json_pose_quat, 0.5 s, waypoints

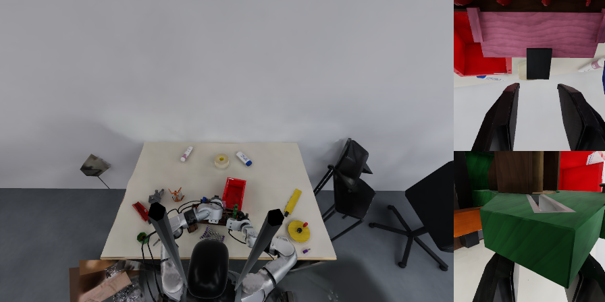R 348 -102 78, 78 24 -57, 61 -12 78, 26. L 388 26 161, 70 6 -71, 3 99 12, 33. Camera -49 -47 1061, 65 3 -76, 6 -100 1
{"right": {"position": [0.348, -0.102, 0.078], "rotation": [0.218, 0.628, 0.627, 0.406], "gripper": 0.026}, "left": {"position": [0.388, 0.026, 0.161], "rotation": [0.378, 0.038, 0.924, 0.048], "gripper": 0.033}}

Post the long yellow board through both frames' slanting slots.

{"right": {"position": [0.348, -0.106, 0.077], "rotation": [0.223, 0.632, 0.625, 0.400], "gripper": 0.025}}
